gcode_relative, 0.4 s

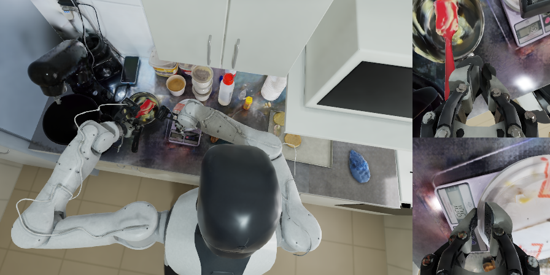R 443 189 55, 12 32 -94, 93 -37 0, 9. L 398 358 165, 49 -30 -82, -53 -85 0, 0. Camera 53 51 1118, 30 0 -95, 4 -100 1

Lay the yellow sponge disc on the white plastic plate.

T1 G91 G1 X0.5 Y-0.5 Z-0.5 A-0.1 B0.0 C-0.5 S33.8
